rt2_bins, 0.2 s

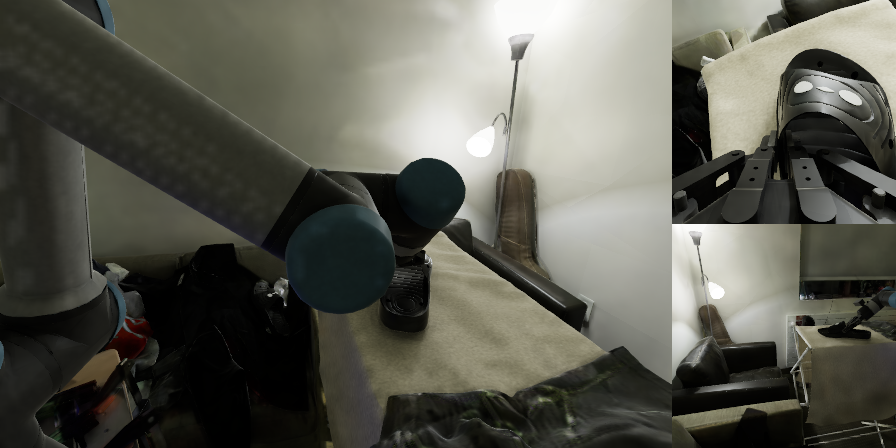R 584 -103 182, 46 58 -67, 64 -74 -20, 6. Camera 161 -436 447, 63 70 -33, 74 -67 -3

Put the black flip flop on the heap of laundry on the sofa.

0 116 155 147 129 129 131 254
